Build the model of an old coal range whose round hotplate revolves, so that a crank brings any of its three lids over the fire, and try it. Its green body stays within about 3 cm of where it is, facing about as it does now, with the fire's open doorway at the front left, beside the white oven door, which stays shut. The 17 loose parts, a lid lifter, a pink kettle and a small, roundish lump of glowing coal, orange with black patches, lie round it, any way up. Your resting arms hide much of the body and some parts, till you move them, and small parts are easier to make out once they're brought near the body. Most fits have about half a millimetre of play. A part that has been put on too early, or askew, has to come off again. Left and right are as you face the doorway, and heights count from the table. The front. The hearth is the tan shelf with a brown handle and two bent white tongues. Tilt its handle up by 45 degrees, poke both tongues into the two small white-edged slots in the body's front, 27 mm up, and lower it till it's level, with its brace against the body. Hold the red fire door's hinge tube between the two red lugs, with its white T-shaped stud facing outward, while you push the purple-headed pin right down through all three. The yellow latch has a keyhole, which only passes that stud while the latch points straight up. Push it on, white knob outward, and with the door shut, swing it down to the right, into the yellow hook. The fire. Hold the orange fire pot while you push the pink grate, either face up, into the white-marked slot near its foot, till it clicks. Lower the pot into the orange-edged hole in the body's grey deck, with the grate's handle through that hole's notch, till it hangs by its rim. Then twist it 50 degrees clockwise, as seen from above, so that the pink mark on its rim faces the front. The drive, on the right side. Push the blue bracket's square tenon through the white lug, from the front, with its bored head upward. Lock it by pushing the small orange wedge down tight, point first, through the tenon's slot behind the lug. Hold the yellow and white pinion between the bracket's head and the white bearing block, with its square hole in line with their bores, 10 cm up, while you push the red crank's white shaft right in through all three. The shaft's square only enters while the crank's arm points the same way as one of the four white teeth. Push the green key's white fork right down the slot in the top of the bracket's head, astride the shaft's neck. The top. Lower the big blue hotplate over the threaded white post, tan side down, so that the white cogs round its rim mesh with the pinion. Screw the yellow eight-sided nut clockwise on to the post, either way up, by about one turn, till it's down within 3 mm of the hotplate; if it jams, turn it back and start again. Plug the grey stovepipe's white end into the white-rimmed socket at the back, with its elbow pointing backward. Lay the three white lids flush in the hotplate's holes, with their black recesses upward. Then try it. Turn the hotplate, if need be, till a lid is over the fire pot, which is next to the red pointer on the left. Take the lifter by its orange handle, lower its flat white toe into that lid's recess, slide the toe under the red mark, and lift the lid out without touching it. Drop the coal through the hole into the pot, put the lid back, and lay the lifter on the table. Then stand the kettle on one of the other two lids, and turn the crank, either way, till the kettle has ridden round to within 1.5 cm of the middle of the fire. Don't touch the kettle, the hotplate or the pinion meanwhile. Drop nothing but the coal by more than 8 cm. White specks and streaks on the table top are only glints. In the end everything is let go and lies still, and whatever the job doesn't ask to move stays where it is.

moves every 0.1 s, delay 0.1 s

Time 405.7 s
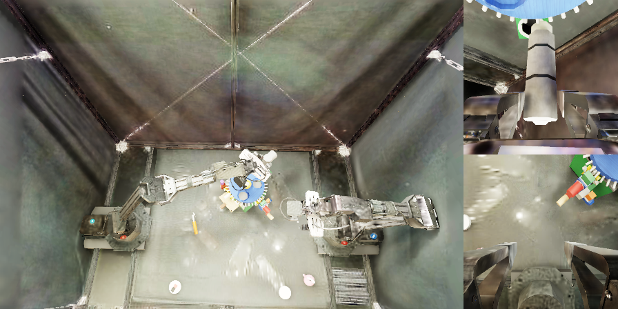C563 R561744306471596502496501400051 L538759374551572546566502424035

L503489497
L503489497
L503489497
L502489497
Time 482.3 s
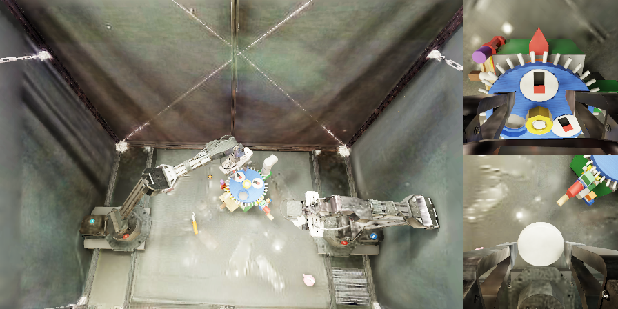C563 R561744306471596502496501400049 L508772363511599489423501437058

L496482503
L498492503
L499499502
hold
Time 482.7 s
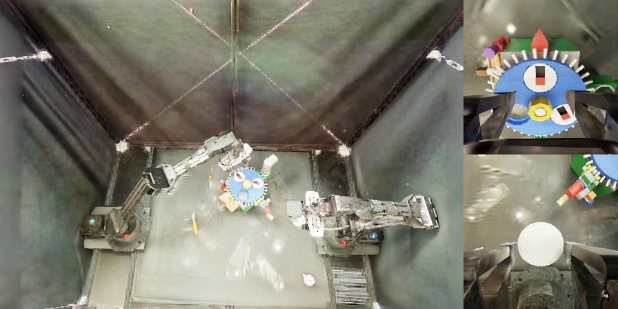C563 R561744306471596502496501400049 L507766364511599489423501437058

hold
R495500500503495508490 L498496495498499496500
R490500500506489516490 L497492489497498493500
R485501500510483523490 L496487482496497488500
R481502500513480527490 L496483477495497485500
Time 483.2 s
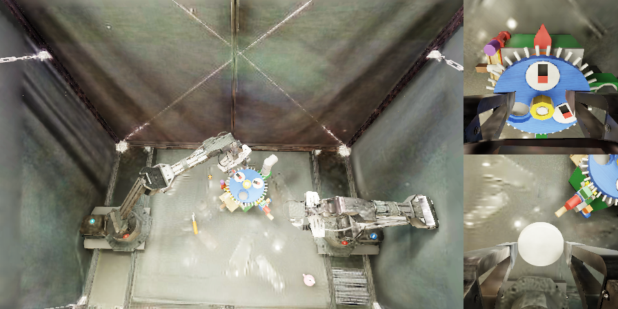C563 R559743306459591504505506400049 L507767362515598486424502435058

R477502500517479528490 L496484475494495483500
R476503500519479528490 L495485473494494482500
R475503499521480526490 L495484472494492481500
R474503500522481526490 L496486470495491480500
